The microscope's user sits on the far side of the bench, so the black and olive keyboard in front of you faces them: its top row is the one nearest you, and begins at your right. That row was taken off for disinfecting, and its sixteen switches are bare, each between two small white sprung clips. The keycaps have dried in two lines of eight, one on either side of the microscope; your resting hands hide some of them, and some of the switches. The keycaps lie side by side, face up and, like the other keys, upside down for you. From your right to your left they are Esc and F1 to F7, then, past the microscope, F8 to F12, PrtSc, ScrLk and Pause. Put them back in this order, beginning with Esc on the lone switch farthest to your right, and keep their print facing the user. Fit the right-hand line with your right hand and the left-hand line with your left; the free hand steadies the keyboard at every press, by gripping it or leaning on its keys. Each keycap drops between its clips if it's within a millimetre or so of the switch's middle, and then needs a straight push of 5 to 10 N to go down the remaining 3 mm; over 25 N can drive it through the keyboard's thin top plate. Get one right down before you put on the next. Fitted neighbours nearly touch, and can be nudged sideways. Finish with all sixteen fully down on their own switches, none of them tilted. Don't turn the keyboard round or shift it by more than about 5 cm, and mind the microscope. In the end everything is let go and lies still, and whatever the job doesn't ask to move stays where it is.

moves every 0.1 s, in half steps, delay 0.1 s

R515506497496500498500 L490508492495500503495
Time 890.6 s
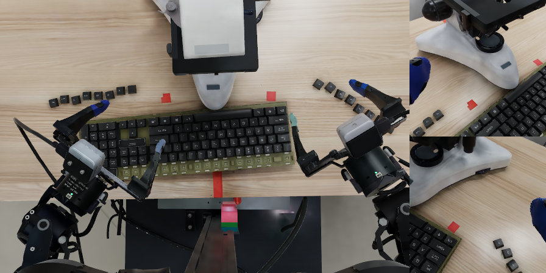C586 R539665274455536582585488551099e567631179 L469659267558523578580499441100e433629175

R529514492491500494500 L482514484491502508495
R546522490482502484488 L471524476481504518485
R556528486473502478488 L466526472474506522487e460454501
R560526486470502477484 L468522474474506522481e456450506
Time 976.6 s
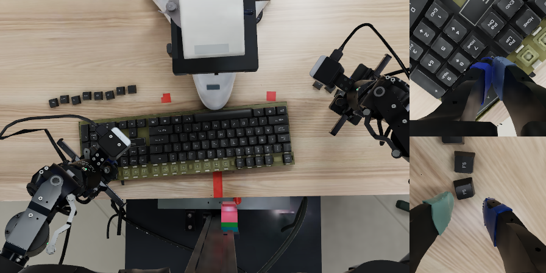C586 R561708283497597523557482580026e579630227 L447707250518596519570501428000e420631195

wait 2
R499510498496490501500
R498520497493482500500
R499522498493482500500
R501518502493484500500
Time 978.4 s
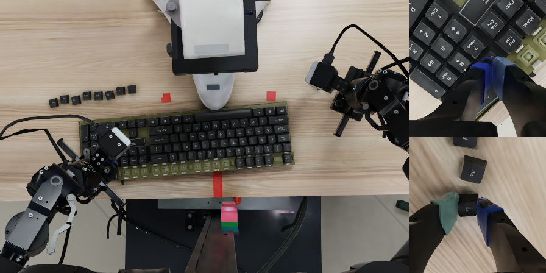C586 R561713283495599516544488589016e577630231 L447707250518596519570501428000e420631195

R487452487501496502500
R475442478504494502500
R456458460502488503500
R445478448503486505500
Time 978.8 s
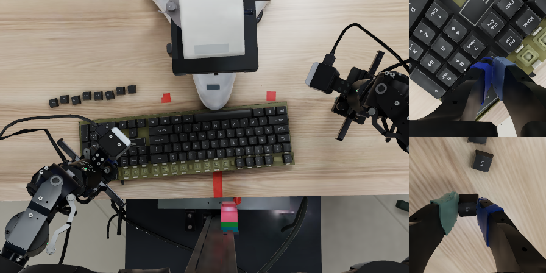C586 R558703279494598517541486590016e581626228 L447707250518596519570501428000e420631195

R443490445502486506500
R445494443502486503500
R443498445501484502500
R438500441499484503500
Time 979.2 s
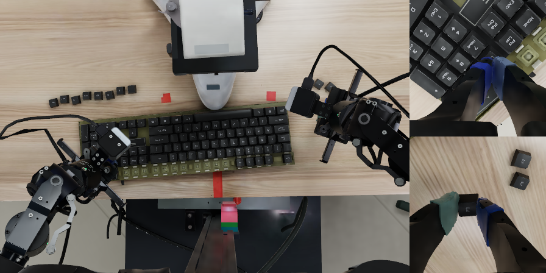C586 R548701271490598519534485593016e584624224 L447707250518596519570501428000e420631195

R460500462499490503500
R454502468499490503500
R443500469502488503500
R419502456500484507500
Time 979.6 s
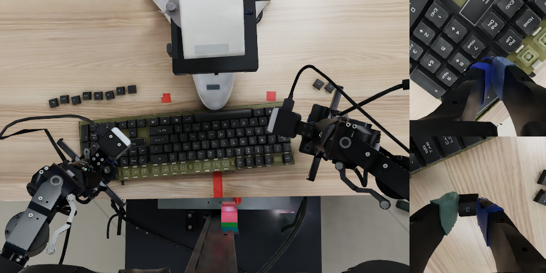C586 R540701264489597520528484595016e583626223 L447707250518596519570501428000e420631195

R447502468499488506500
R448502473501490504500
R439500474503488501500
R416502463499484506500
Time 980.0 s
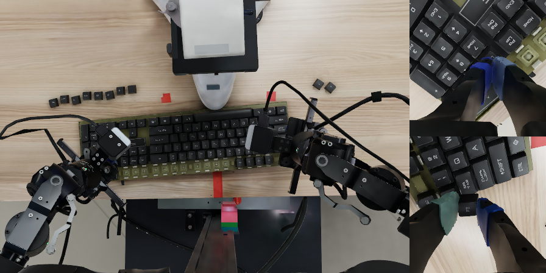C586 R528701258486597520520482596016e580630223 L447707250518596519570501428000e420631195

R443500473499490506500
R451500478501490504500e473530489
R440502476502488503500e464538486
R422500471500488507500
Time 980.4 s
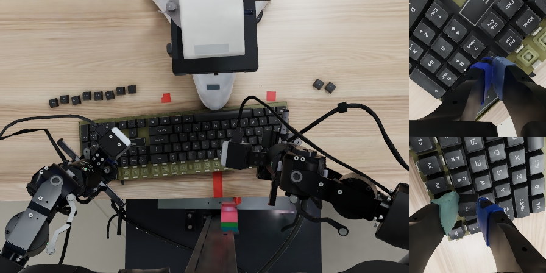C586 R519702254484597520513482597016e576635223 L447707250518596519570501428000e420631195

R448498480501492504500
R460502481
R463504482
R458502480
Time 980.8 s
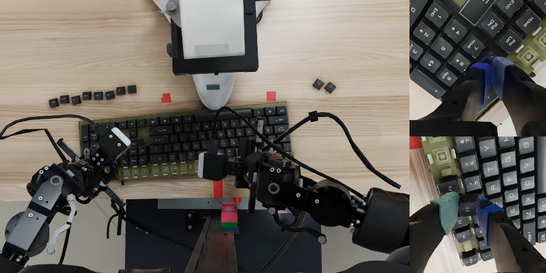C586 R508701251480596520510481598016e569641221 L447707250518596519570501428000e420631195

R471502486e473522482
R477502487e476518480
R479502490
R485502496
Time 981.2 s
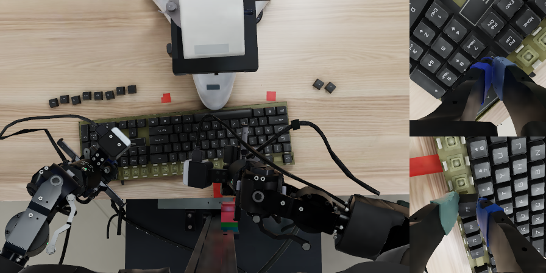C586 R504701248480596520509482598016e565644220 L447707250518596519570501428000e420631195

R493506497493492497500
R498512497488488493500
R497514502488488493500
R495512503489488495500e481508508
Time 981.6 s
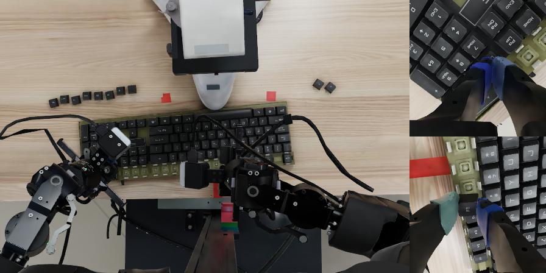C586 R503703247481597513504487599016e563645221 L447707250518596519570501428000e420631195

R497506502495492496500e488506501
R497502502
hold
R496500498
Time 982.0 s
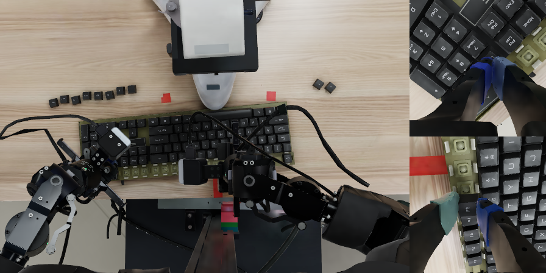C586 R503704248483598510500490599016e561646222 L447707250518596519570501428000e420631195

R496500498
R496500498
R496500498
hold
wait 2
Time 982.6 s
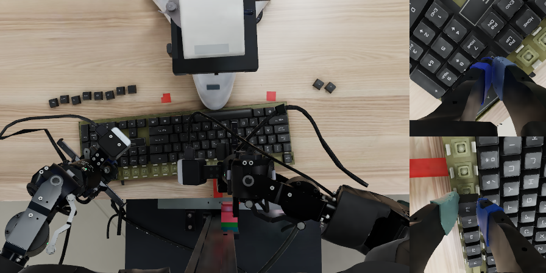C586 R503704248483598510500490600016e561646222 L447707250518596519570501428000e420631195

hold
R494498499503506501500
R489496498504510502500
R486496497505510504500
R492500498500502500500
R496504498496496498500
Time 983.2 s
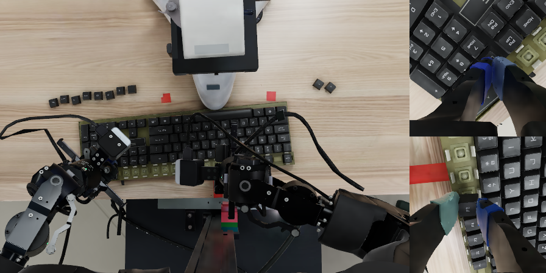C586 R501704247483598512504488599016e560646221 L447707250518596519570501428000e420631195

R498504501496496498500
R502502503
hold
hold
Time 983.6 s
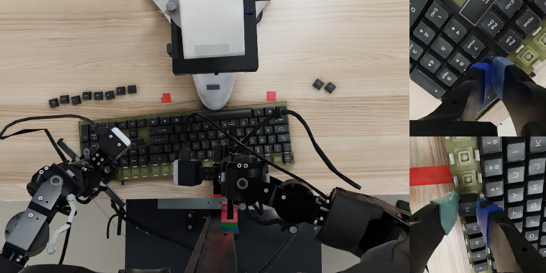C586 R501705247484598510503490599016e559647221 L447707250518596519570501428000e420631195

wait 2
R499502503496496498500
R498506501495494496500
R499506503495494496500
R502506499495494496500
R501506502495496496500 L498502497
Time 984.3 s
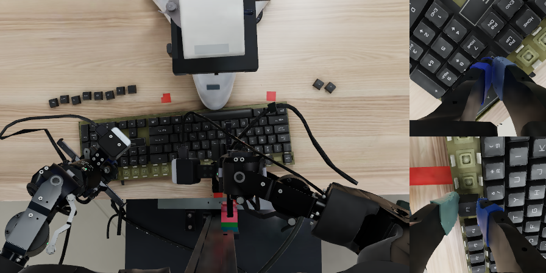C586 R501705247485599506499494600016e558647223 L447707250518596519570501428000e420631195

R500504500 L497504495
R501504502499496498500 L497504492
R503504501499496498500 L496506491
R502504499 L495506489
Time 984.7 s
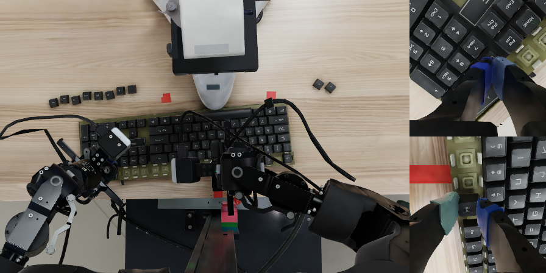C586 R501706247487599504496496600016e557647224 L447707250519596519570501428000e420631195

R499504498 L495506489
L497506488
R500502500 L495506489
R500502500497498499514 L495506489
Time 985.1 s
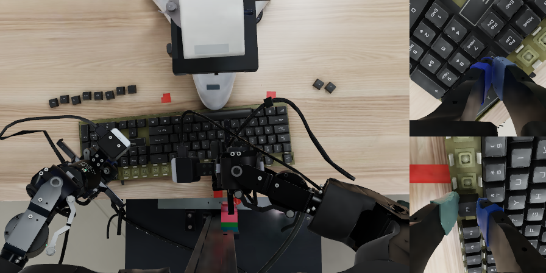C586 R501707247487599503496496600016e557647224 L447707250519596520570501428000e419631195

L495506489
L495506489
R499500503502500499492 L495506489
R499500503502500499492 L497506488
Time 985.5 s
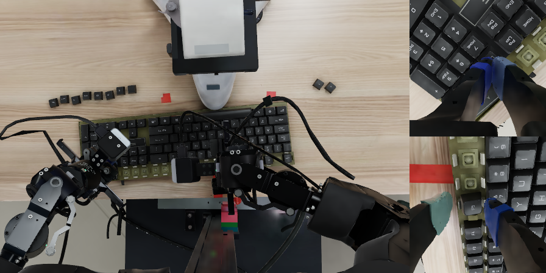C586 R501707247488599502495498600027e556647224 L447707250519596520570501428000e419631195

R500500500500500500494 L497506488
L495506489
L495506489
L497506488
R503496501 L496506491
R501492502 L498504494
R498486501 L498502497
